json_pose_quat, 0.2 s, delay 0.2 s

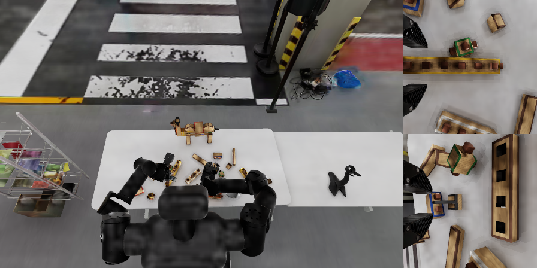R 503 -169 83, 65 -28 -70, 40 92 1, 30. L 426 130 73, 24 -11 -96, -41 -91 0, 55. Camera -94 -38 1429, 53 -4 -85, -4 -100 2
{"right": {"position": [0.503, -0.169, 0.083], "rotation": [0.378, 0.188, 0.904, -0.075], "gripper": 0.030}, "left": {"position": [0.426, 0.130, 0.073], "rotation": [0.029, 0.969, -0.209, 0.129], "gripper": 0.055}}

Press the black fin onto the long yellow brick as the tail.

{"right": {"gripper": 0.029}, "left": {"position": [0.426, 0.132, 0.061], "rotation": [0.028, 0.969, -0.212, 0.128], "gripper": 0.056}}
